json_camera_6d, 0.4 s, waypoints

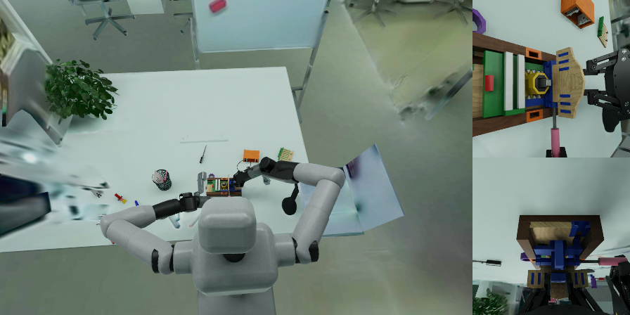R -19 132 1399, -71 37 60, 0 86 -52, 20. L -41 237 1372, 69 15 71, 70 -37 -60, 12. Camera 1345, 0 -52 -86
{"right": {"position": [-0.019, 0.132, 1.399], "rotation": [0.706, 0.367, 0.606, 0.000, 0.855, -0.518], "gripper": 0.020}, "left": {"position": [-0.041, 0.237, 1.372], "rotation": [-0.178, -0.916, 0.360, 0.703, -0.374, -0.605], "gripper": 0.012}}

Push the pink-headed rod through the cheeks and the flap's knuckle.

{"right": {"position": [-0.019, 0.132, 1.399], "rotation": [0.705, 0.369, 0.606, 0.000, 0.854, -0.520], "gripper": 0.000}, "left": {"position": [-0.043, 0.219, 1.382], "rotation": [-0.186, -0.921, 0.343, 0.709, -0.367, -0.602], "gripper": 0.000}}
